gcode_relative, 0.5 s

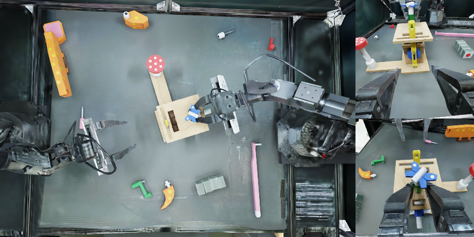R 57 -72 173, -25 83 -50, 96 28 -1, 17. L 0 106 137, 30 -92 -26, -95 -31 -3, 59. Camera 10 10 846, 5 -6 -100, 1 -100 6

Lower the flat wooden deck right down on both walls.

T1 G91 G1 X-0.7 Y0.3 Z-3.0 A0.0 B0.0 C0.0 S0.0
T2 G91 G1 X0.0 Y0.0 Z0.0 A0.0 B0.0 C0.0 S60.2
